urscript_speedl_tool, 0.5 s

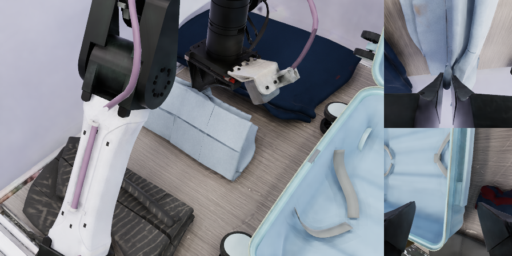R 474 528 150, 6 60 80, 73 52 -44, 88. L 10 591 668, -8 99 -7, -68 -10 -73, 9. Camera 698, -1 72 69, 100 1 0

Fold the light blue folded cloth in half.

speedl(in_tool([0.000, 0.000, 0.000, 0.00, 0.00, 0.00]), a=5) # right
rq_move(0) # right
speedl(in_tool([0.003, -0.056, 0.029, -0.01, 0.00, 0.00]), a=5) # left
rq_move(255) # left
